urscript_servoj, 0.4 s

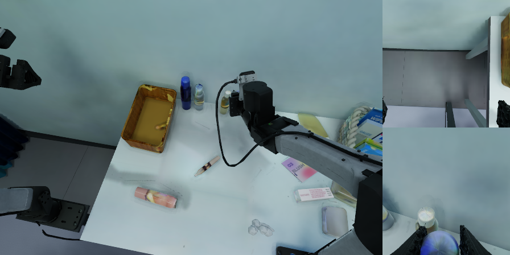R joints 37 105 68 9 18 3, 457 -130 173, 86 23 -45, 31 -95 10, 30. L joints 13 76 99 -84 6 9, 275 446 322, 49 1 -87, 2 -100 1, 94. Camera -5 -52 710, 49 9 -87, 18 -98 0
servoj([0.6401, 1.8344, 1.1913, 0.1589, 0.3227, 0.0584]) # right
rq_move(173) # right
servoj([0.2234, 1.3336, 1.7336, -1.4597, 0.1069, 0.1629]) # left
rq_move(0) # left

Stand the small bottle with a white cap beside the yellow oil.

servoj([0.5231, 1.8699, 1.2035, 0.1642, 0.2522, 0.1337]) # right
rq_move(255) # right
